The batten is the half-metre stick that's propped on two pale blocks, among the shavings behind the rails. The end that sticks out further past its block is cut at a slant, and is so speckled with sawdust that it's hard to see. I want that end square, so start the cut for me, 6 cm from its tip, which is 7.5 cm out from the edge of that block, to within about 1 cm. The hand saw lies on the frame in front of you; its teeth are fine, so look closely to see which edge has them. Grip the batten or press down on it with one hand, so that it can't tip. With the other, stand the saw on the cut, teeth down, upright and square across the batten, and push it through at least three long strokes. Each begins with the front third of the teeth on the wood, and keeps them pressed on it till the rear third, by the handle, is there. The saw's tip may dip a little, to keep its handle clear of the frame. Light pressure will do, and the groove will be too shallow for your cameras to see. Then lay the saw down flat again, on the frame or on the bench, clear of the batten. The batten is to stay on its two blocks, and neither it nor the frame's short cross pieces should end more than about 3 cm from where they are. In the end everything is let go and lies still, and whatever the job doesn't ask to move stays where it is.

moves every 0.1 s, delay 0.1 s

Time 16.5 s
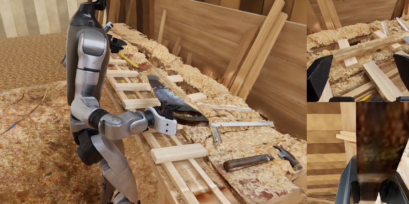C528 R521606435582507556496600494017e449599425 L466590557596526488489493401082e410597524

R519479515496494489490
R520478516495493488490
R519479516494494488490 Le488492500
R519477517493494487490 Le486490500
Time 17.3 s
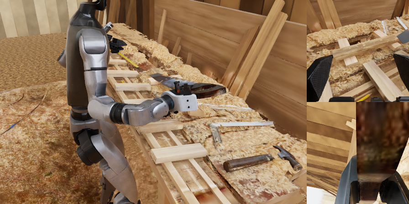C528 R533591446572493569524596485017e462599424 L466591557596526488489493401082e407595524

R512474517495494487490 Le491493501
R512471518494494485490 Le490492501
R510473516495495486490 L500498499
R509472516495495486490 L501498500
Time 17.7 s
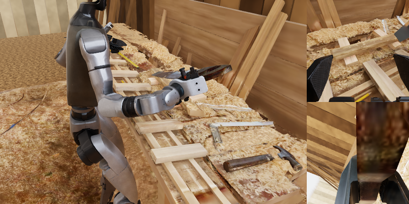C528 R537580453563485576543588482017e471596423 L466591556596527488489493401082e405593524

R508470518495495485490
R507473516496496486490
R505472516496496485490
R505469518494495484490 Le494495501
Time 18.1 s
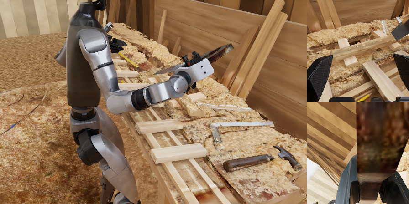C528 R539572458556480581556581482017e476593423 L466591557596526488489493401082e405593524

R504471515496496485490 Le494494500
R502471516496496485490
R501470518495495483490
R501472514496496485490
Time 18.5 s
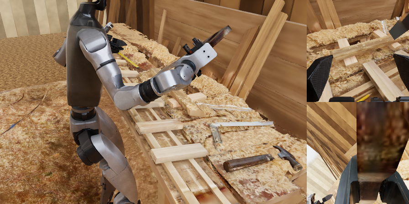C528 R539563464545476586570570483017e482590423 L466591556596526488489493401082e403592524

R499472514496497485490
R498470516495496483490
R498473513496497485490
R497473513496498484490
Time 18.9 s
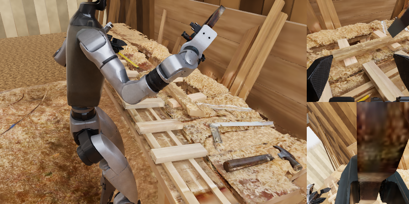C528 R537552470531474591584553487017e488584424 L466591556596526487489493401082e403592524

R495472516495497482490
R491465519494496477490
R489465519494496476490
R489471518493497477490 L505501499502503502500
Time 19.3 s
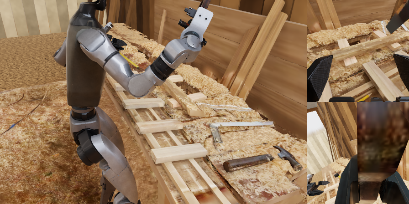C528 R533543477518475595594533491017e493578425 L466591556596526487489493401082e403592525

R488473518493497477490 L511502499504506505500
R488477518493497477490 L515504498506508507500
R488480517493497477490 L515506499506507507500
R488484517492498477490 L514507499506506507500
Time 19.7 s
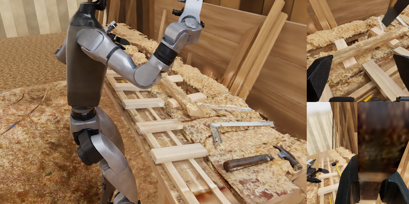C528 R528537483505481598599512497017e496572426 L470591556593531481481498402082e404590529

R489486516492499477490 L514507500506507507500
R489489516492498476490 L514506500506507508500
R489491515492498476490 L514506500506507508500
R490494515492499476490 L514506500506506507500
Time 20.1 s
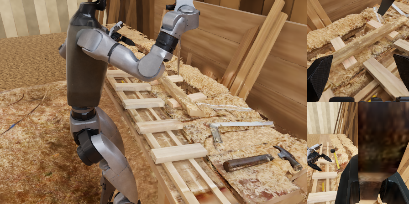C528 R520534490491495599598484508017e499566427 L476592555587542474470504405082e407588536

R490496515492499477490 L514506501506506507500
R491498514492499477490 L514506501507507507500
R491499513492499476490 L515506502507507507500
R493500512492499476490 L515506502507507507500
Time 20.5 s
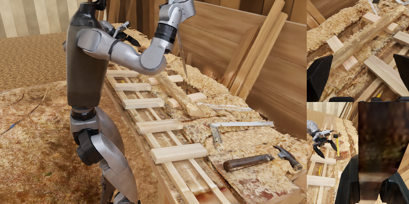C528 R515536494484508598592466518017e500562428 L480593554581550470461507408082e410585542

R494501512492498476490 L515506501507506507500
R495503511492498476490 L515506500507506507500
R497505510493499476490 L515506500507506507500
R498507509493499476490 L515507499507507507500
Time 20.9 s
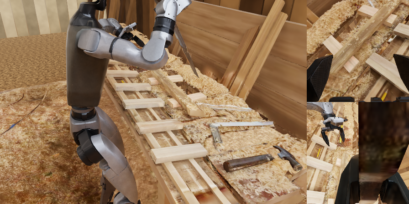C528 R509540499479528594578447533017e501559429 L486595553572560466450511414082e416581549

R498508509493498476490 L516508498507507507500
R499510508492498476490 L517508496507507507500
R500512507492497477490 L517508495507506506500
R501515505491497477490 L517511493507506507500
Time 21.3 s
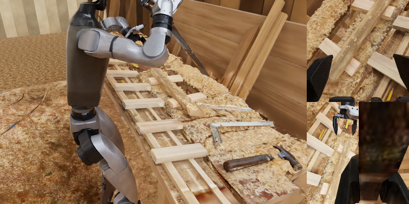C528 R506547501480544587563438546017e501557430 L491597551564567463441513420082e421578553

R501517504491496478490 L518512492507506507500
R502518502491496478490 L519512492508507507500
R503519501491496478490 L519513491508507507500
R505520499491495478490 L518513491508506507500
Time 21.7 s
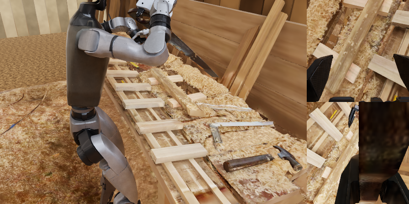C528 R503558500483564575542436565017e501556430 L498601546554575462431513429082e431575556

R505521498491495478490e498491495 L518513492508506507500
R507521496491494478490e497490493 L518513492508506507500
R507522494491494479490 L519512492508507507500
R506521494491492480490 L519513491508507507500
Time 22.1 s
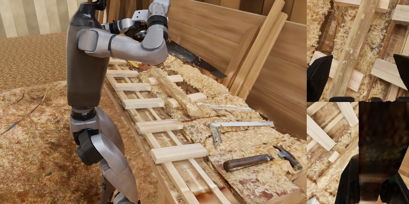C528 R501570496489579560522443579017e501554428 L505605541543582463423512437082e441574557

R508520491491493480490 L519511492509507506500
R508523488490492481490 L519512491509507506500
R507525486489491482490e496493492 L519512491509507505500
R504526484489490485490e496492492 L518512491509506505500
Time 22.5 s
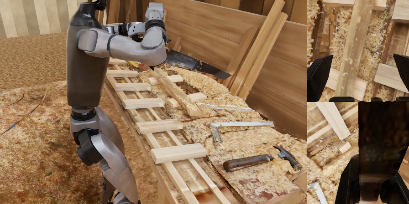C528 R500579491496589546505454589017e500554426 L510610537534588466417510445082e451574555

R502526483489490488490 L518511492509506504500
R502517491493492491490 L515506495507505502500
R502516489493493491490 L515506495507505502500
R501519485492492491490 L516507492507506502500
